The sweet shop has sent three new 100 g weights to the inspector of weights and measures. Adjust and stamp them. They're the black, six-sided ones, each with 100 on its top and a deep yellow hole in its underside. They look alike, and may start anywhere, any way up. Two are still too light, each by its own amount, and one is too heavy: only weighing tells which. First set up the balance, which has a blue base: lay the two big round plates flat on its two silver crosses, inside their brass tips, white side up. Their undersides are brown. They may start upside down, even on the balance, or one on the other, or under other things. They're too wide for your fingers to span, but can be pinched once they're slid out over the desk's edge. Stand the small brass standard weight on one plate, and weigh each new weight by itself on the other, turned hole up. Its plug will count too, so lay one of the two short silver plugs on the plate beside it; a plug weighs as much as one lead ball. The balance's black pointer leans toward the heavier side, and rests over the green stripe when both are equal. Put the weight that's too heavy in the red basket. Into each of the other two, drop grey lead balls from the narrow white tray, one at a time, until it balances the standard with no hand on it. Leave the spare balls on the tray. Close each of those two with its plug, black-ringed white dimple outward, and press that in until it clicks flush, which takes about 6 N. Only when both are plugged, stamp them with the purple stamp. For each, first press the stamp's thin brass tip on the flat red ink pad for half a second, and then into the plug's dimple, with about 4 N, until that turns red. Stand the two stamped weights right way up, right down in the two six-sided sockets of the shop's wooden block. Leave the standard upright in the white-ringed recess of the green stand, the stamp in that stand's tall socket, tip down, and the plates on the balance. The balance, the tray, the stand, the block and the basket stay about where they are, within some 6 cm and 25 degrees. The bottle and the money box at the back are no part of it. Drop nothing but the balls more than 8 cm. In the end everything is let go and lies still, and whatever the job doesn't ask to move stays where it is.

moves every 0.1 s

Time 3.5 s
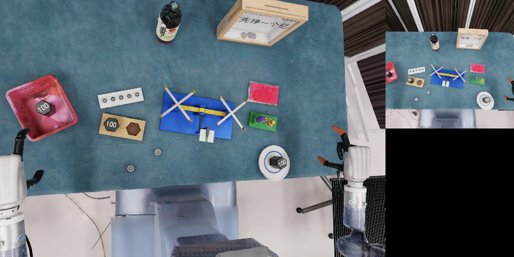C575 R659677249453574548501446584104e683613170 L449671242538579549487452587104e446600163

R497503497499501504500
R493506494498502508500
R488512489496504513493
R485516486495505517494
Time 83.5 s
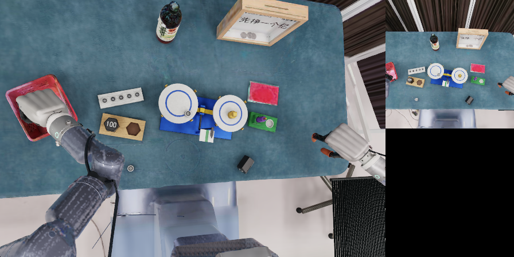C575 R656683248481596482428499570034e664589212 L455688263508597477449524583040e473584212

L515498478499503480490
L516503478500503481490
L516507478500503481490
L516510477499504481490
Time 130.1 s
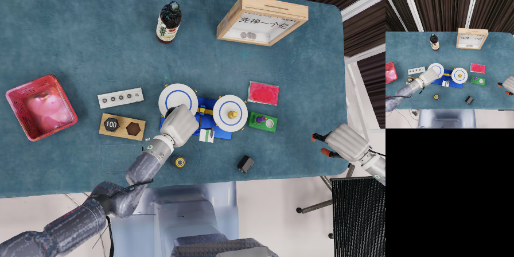C575 R656683248481596482428499570037e664589212 L538689260508599489578500562019e466598208

L515495515
L520498522
L522497524
L517504517
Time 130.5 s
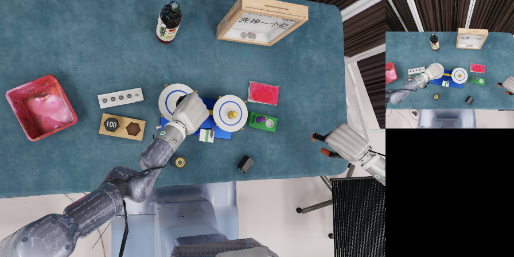C575 R656683248481596482428499570037e664589212 L545688269508599490578500562019e472598214

L513510513
L508508506
L503506502
L500508501
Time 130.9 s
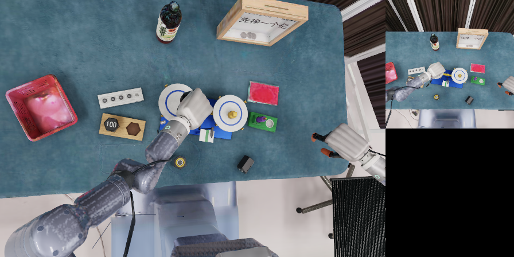C575 R656683248481596482428499570037e664589212 L547691271508599489578501562019e475601215

L500507500500500499514
L500503500500500499505
hold
hold
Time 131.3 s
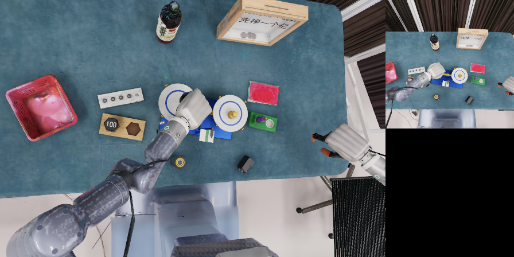C575 R656683248481596482428499570037e664589212 L547693271509599489578500562019e475603215

hold
hold
L500499500500500500514
L500498500500500500514
L499486501500500500508
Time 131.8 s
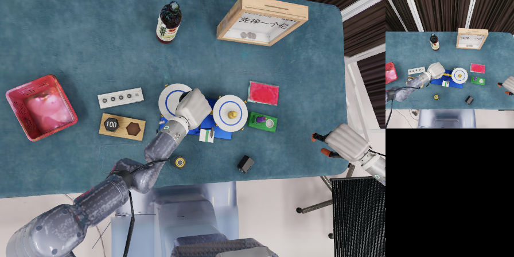C575 R656683248481596482428499570037e664589212 L547692271509599489578500562026e474602215

L499475501
L499483502
L500495500
L501500498
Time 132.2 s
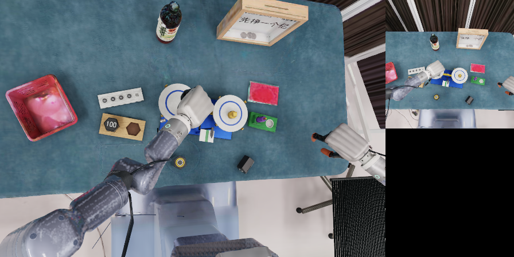C575 R656683248481596482428499570037e664589212 L547686272509599490578500562027e474597215

hold
hold
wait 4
R491505497500499502500 L489497496
R482510494500498505500 L478494493500499500500
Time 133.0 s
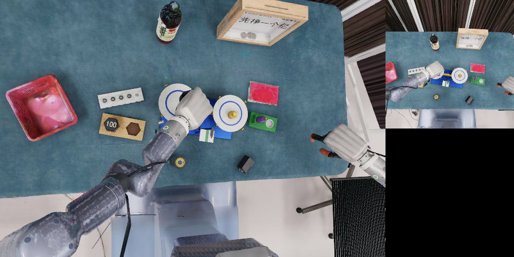C575 R654684248480596482428498569037e664590212 L544685270509599489578500562027e472596213

R474515491500497508505 L469494492499498499500
R471517490501497509505 L467494490499498499500
R470517489501497509500 L464495490499498500500
R482510493501499505500 L479496494
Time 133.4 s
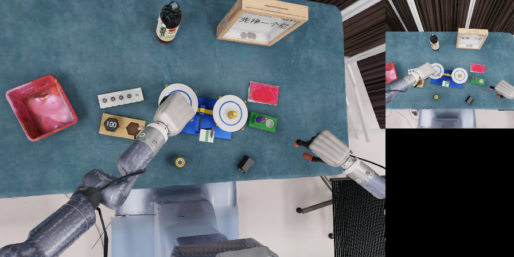C575 R644690244470594482426489566037e665599212 L532683266510599488576500565027e461596202

R482510494501499505508 L478499494500499500500
R476513492501498507508 L473499490499499499500
R470517489501497509506 L463501490499498500500
R481511493500498506505 L476500495
